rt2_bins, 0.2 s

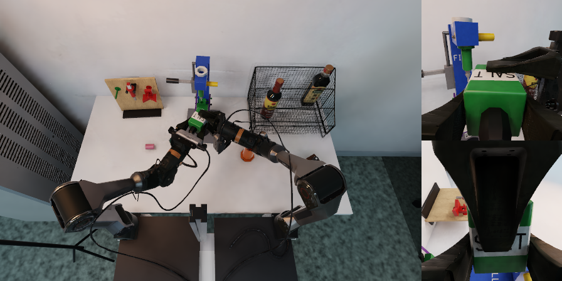R 326 16 290, 48 88 2, -3 -1 100, 50. L 306 31 286, 87 -50 0, -50 -87 -1, 50. Camera -110 0 965, 46 -2 -89, 0 -100 2

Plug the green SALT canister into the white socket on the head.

0 129 128 128 128 128 128 164 128 128 127 129 128 129 163
